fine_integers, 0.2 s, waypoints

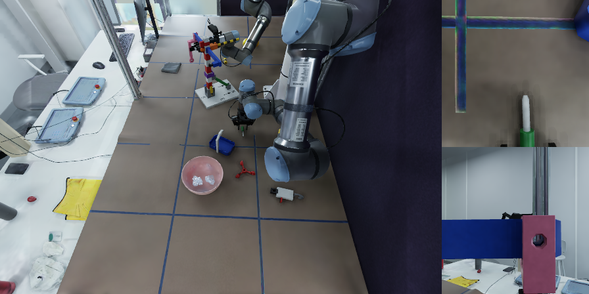R 596 -132 281, 87 49 1, 49 -87 1, 13. L 276 262 15, 1 0 -100, 100 4 1, 43. Camera 360 1117 1016, 3 -58 -82, -100 -4 -2
59631,-13195,28124,-19245,-5092,-19524,1257,27611,26205,1497,21705,22665,93,4299

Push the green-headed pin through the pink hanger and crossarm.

59618,-13189,28122,-19248,-5092,-19527,3,27589,26178,1485,21704,22661,93,3930
